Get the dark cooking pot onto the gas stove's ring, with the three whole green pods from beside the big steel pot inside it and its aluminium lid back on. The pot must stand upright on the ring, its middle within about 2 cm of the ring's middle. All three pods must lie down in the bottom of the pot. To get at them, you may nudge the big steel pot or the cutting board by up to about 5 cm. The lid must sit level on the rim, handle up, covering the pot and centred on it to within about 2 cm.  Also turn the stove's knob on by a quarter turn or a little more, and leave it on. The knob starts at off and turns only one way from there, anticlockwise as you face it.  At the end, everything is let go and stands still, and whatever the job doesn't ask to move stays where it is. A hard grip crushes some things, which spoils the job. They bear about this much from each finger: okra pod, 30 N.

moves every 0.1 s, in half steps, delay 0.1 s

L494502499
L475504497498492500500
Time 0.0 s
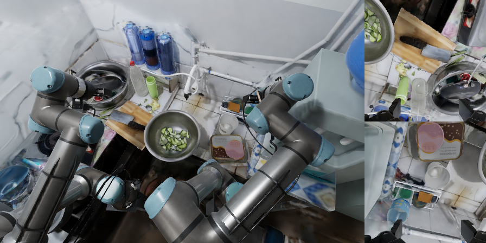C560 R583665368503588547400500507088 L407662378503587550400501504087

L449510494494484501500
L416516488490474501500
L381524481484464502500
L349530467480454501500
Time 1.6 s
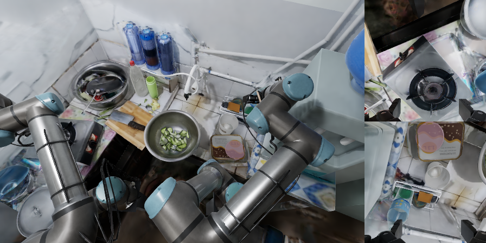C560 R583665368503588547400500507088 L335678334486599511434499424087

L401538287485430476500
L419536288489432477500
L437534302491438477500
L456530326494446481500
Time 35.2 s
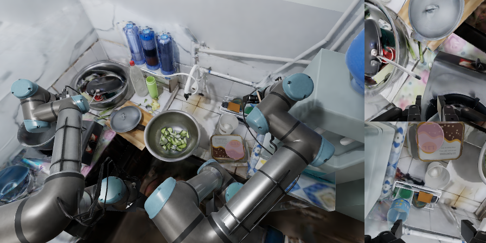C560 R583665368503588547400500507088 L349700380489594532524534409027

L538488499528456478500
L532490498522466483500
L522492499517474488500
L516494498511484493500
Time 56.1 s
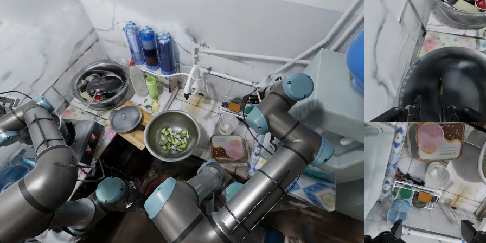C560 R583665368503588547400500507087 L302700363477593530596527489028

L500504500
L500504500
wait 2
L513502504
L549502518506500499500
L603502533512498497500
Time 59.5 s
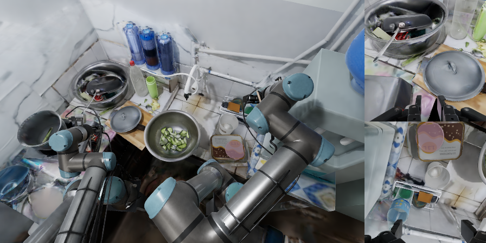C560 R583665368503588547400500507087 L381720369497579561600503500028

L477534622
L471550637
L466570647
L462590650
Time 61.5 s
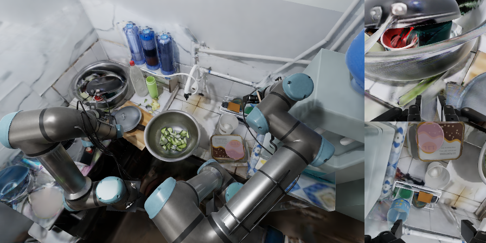C560 R583665368503588547400500507087 L367759415497580560600503500028

hold
hold
hold
hold
L490502503500500500540
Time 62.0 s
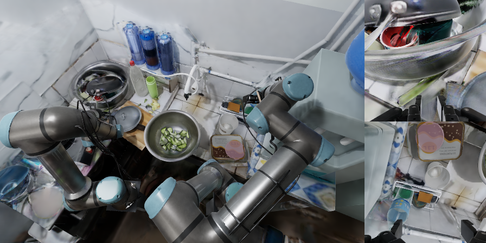C560 R583665368503588547400500507087 L367760415497580560600503500028

L481506508500500500540
L473510513500500500540
L468514516500500500540
L466518518500500500537
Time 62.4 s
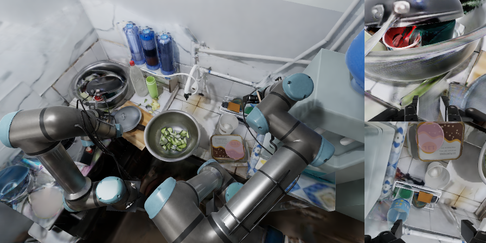C560 R583665368503588547400500507087 L365761416497580560600503500051

L466518518500500500523
L472522520500500500509
L480524521500500500506
L488520518
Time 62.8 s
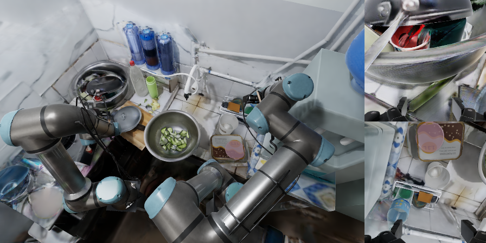C560 R583665368503588547400500507087 L361763418497580560600503500074

L492522517
L496520517
L498522516
L498516512
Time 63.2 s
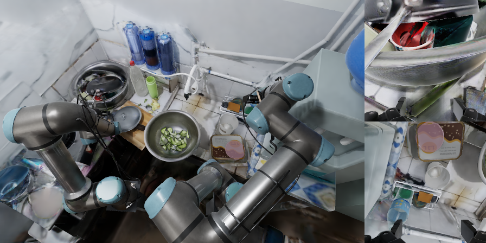C560 R583665368503588547400500507087 L360766421497580560600503500074

L505512507496514502492
L510506503491528507492
L516504498487540510482
L518502496487544512482
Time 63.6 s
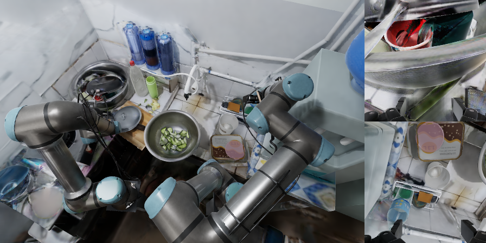C560 R583665368503588547400500507087 L361768421500581558600505493069

L514494496489540511487
L514492496491538511482
L511492495491534511488
L511492495493534511492
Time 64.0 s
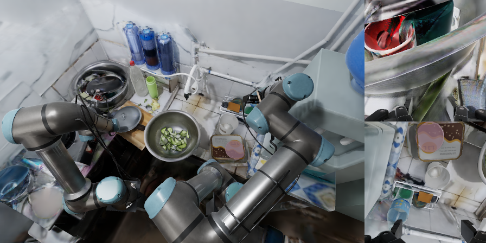C560 R583665368503588547400500507087 L363768420506584553597508476056

L509492495495528509492
L507492493495526509486
L507494493495524509490
L505494493495522509490
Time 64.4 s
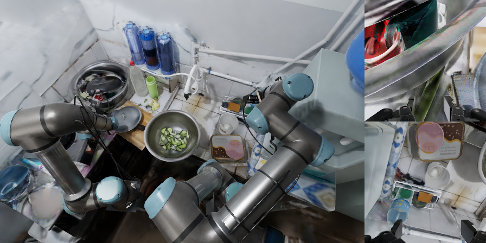C560 R583665368503588547400500507087 L364768420509586550592511463045

L505494493497520506490
L503494494497520506500
L503494494497516506500
L503494494497516506492
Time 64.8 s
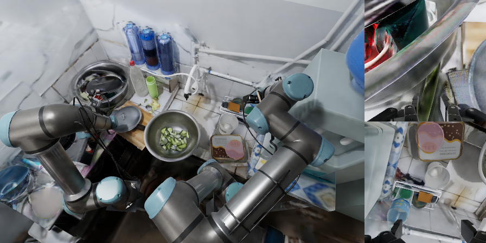C560 R583665368503588547400500507087 L365768419511587548589513456037

L503494492497516506492
L503494492497516506492
L505494491497518506490
L503494492499518506500
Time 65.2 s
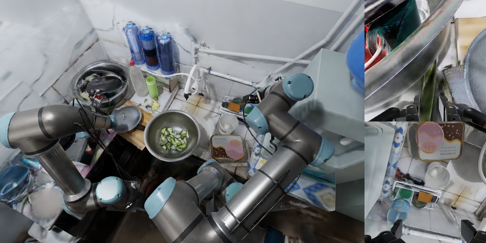C560 R583665368503588547400500507087 L365768418512588546585515450029

L503494494499518506500
L503494494499514506500
L501494496499510504500
L502496498501506504500
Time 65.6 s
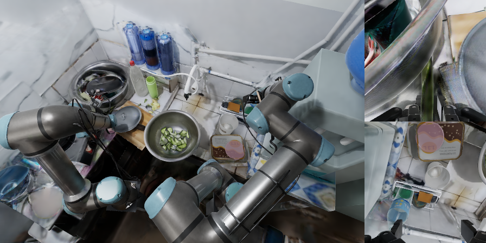C560 R583665368503588547400500507087 L366768417513589544582516444028

L500496500
L500496500
L500496500
L500496500
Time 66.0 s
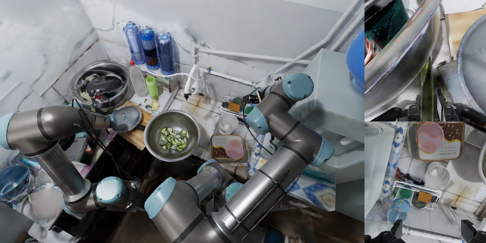C560 R583665368503588547400500507087 L366768417512589544581517443028

L502496500
L500496500
L500496500
L500496502
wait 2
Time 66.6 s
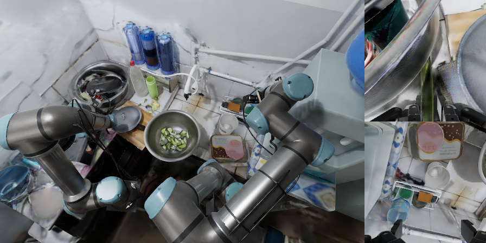C560 R583665368503588547400500507087 L366767417512589544580517443028

hold
hold
L500500500500500500486
L500500500500500500486
L500500500500500500486
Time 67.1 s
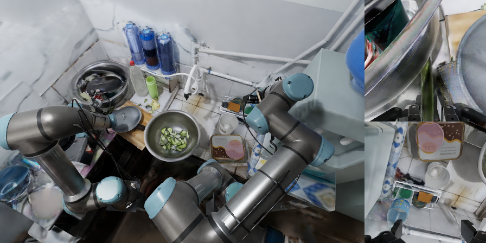C560 R583665368503588547400500507087 L366767417512589544580517443028

hold
L500500500500500500494
hold
hold
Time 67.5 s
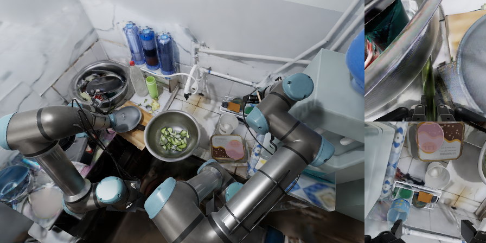C560 R583665368503588547400500507087 L366767417512589544580517443013

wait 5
L516472480
L531442458
L535410439
L531386426
L510364420
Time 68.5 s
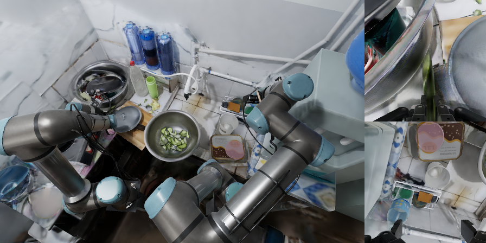C560 R583665368503588547400500507087 L369759412512589545580517443013

L492350418
L476340418
L476376437
L472372439
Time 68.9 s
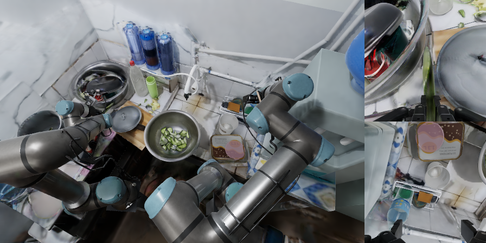C560 R583665368503588547400500507087 L368741403512589544580517443013

L476364451
L476346455
L482330468
L487318477
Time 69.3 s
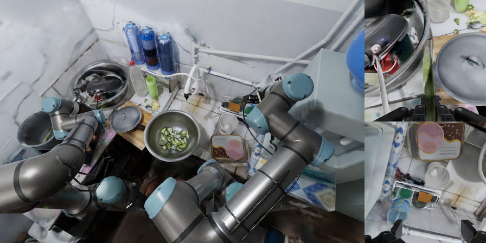C560 R583665368503588547400500507087 L365725397512589544580517443013

L492358485
L486360484
L479360478
L459356465492490499500
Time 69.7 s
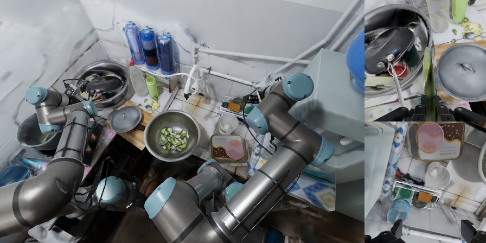C560 R583665368503588547400500507087 L364707396512589544580517443013

L444352453484480498500
L421358435478470499500
L403366421474462499500
L421400433478468499500
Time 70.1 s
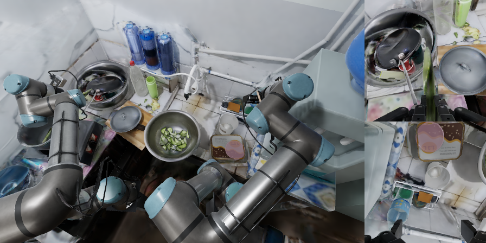C560 R583665368503588547400500507087 L356689390509592539585513449013

L412406426476466499500
L403406419476464499500
L390400411472460500500
L379398404469458498500
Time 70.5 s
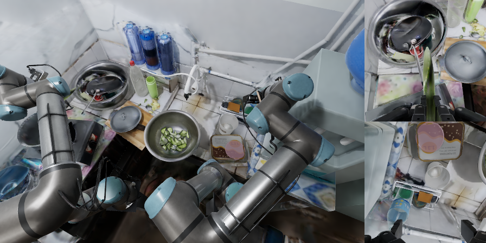C560 R583665368503588547400500507087 L345677381504595531592509461013

L406422425476466499500
L404418423475466497500
L399416420473464497500
L388406411471460498500
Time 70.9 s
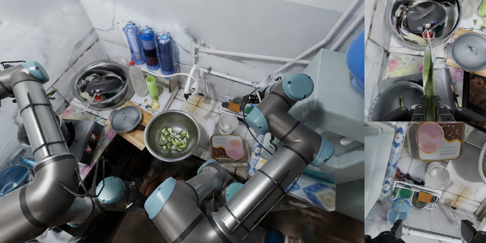C560 R583665368503588547400500507087 L333665371500598521597505475013

L379398404469458498500
L406422425476466499500
L404420423474466499500
L399416420473464497500
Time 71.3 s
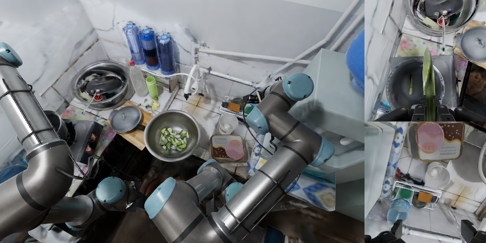C560 R583665368503588547400500507087 L320654361498599510599503490013

L420434438480472499500
L442454455486480498500
L464478472490488499500
L480492486494494499500
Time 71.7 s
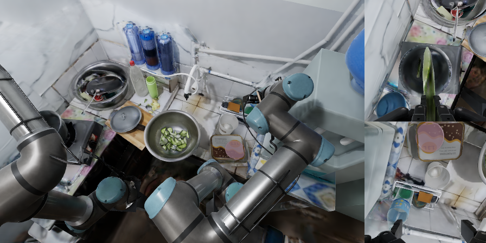C560 R583665368503588547400500507087 L311646353498600502600502501013

L489500493
L494504499
L496504501
L498504502
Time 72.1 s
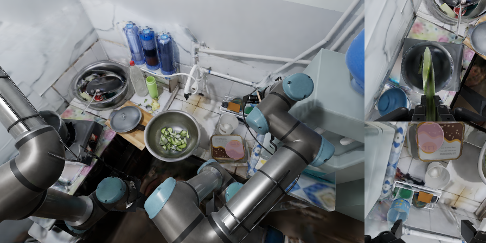C560 R583665368503588547400500507087 L310645352498600500600502502013

L498504502
hold
hold
hold
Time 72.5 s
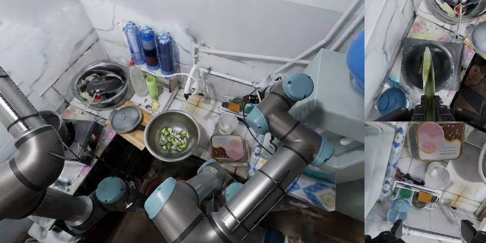C560 R583665368503588547400500507087 L310646353499600500600501502013

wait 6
L498506502
L491534511
L481576525
L472628536
L469678542
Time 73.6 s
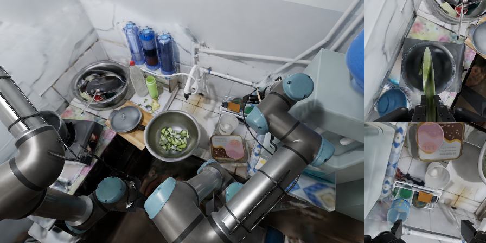C560 R583665368503588547400500507087 L308654355499600500600501502013

L471722542
L480756533
L489706522
L501716508
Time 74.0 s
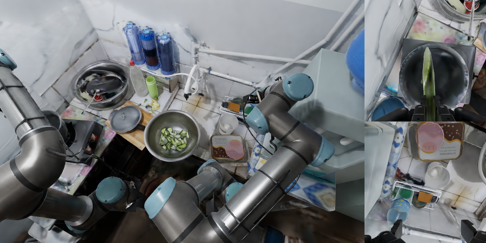C560 R583665368503588547400500507087 L305679360499600500600501502013

L513720494
L524730483
L533724474
L536696467
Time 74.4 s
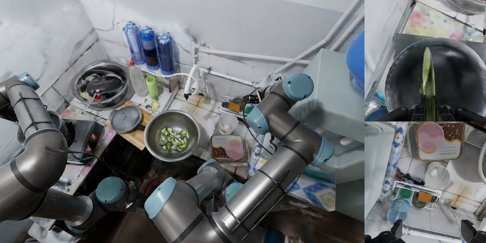C560 R583665368503588547400500507087 L306708359499600500600501502013

L532648470
L524596479
L514554486
L509526493
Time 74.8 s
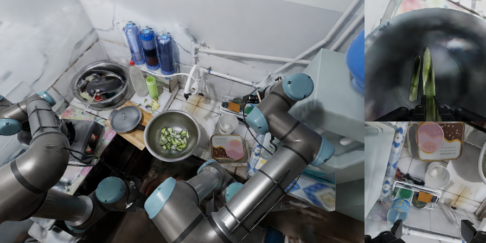C560 R583665368503588547400500507087 L310722356499600500600501502013

L504512498
L502504500
hold
hold
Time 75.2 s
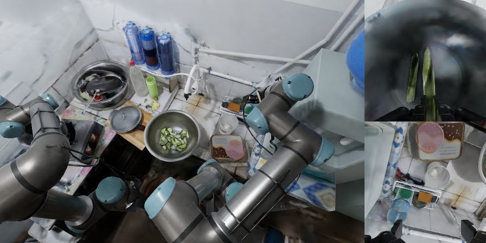C560 R583665368503588547400500507087 L310724356499600500600501502013

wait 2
L499508496
L499520492
L498532488
L498538486
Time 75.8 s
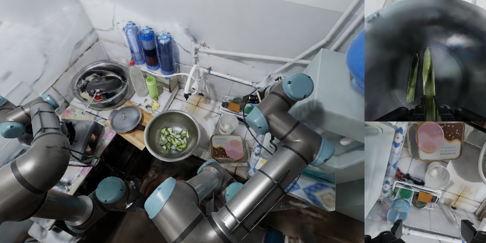C560 R583665368503588547400500507087 L310725355498600500600502502013

L498544486
L498548486
L498552488
L498552488
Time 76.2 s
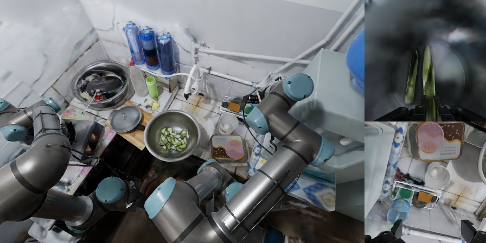C560 R583665368503588547400500507087 L310729354498600501600502502013

L499540492500500498514
L499530494500500498514
L499476496500500498514
L499424496500500498514
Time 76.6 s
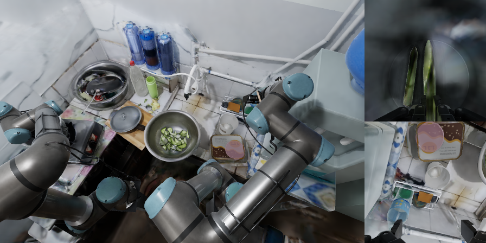C560 R583665368503588547400500507087 L310733353498600501600502502021

L499378496498500498506
L500342498
L500326498500500500493
L502320498500500500493
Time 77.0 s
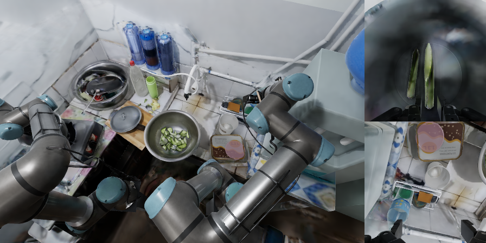C560 R583665368503588547400500507087 L310718353499600500600501502028

L502360498500500500493
L502404498
L502446498
L500472498
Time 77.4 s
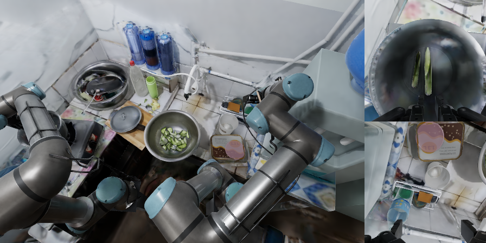C560 R583665368503588547400500507087 L310702353499600500600501502020

L500488498
L500496500
L500500500
hold
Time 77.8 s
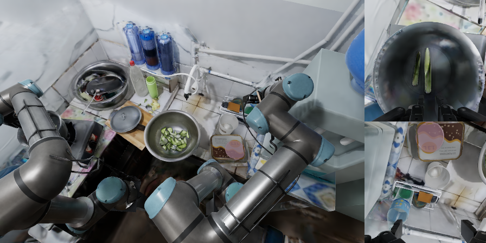C560 R583665368503588547400500507087 L310700353499600500600501502020

L498504500
L498504500
L498504500
L500504500
L500504498
L500504498
hold
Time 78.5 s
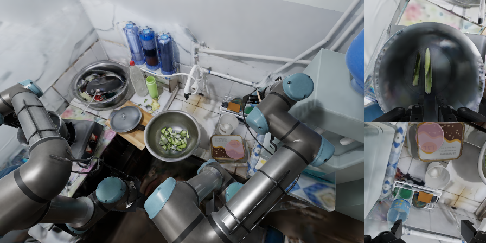C560 R583665368503588547400500507087 L310700353499600501600501502020

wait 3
L500500502
L502500504500504500500
L505500505500510500500
L509500509498518500500
L512500513498528500500
L516500514498536502500
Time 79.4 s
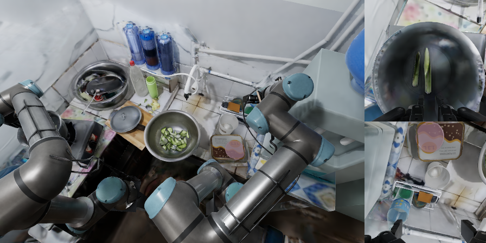C560 R583665368503588547400500507087 L310701353499600500600501497020

L520500516496544502500
L523498519496552502500
L527496521496560502500
L529494523496566501500
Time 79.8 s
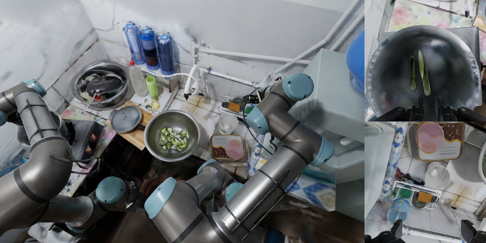C560 R583665368503588547400500507087 L313701355498600499598501479020

L533494524496572501500
L536494526496578501500
L538494527494584501500
L540494529494590501500
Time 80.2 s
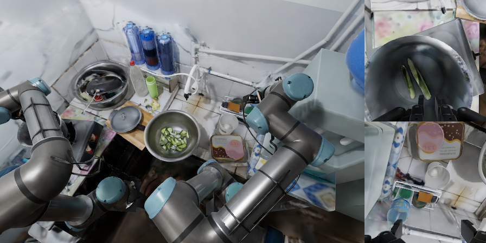C560 R583665368503588547400500507087 L316701358498600497587501450020

L542492531494594501500
L542492531494598501500
L544492531492602499500
L546494530492604499500
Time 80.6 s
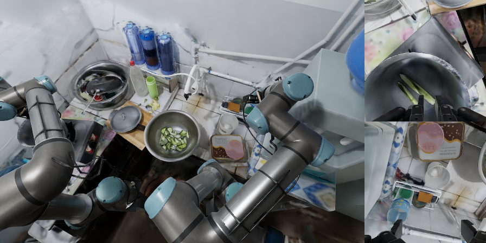C560 R583665368503588547400500507087 L322701363496600495556498417020

L548494530492606499500
L548494530492608499500
L550492530490610499500
L550492530490610497500
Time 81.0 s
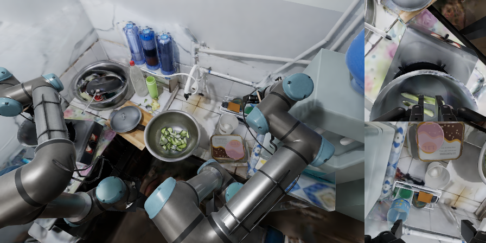C560 R583665368503588547400500507087 L327701366495600494520495402020

L550492528490610497500
L550492528490610497500
L550494526490610497500
L550494526490608497500
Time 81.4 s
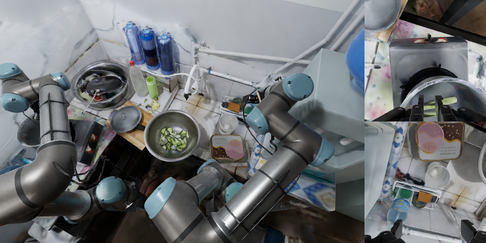C560 R583665368503588547400500507087 L333700369493599492474490404020

L547494524487608496500
L547492522487606496500
L547492522487602496500
L545492521487600496500
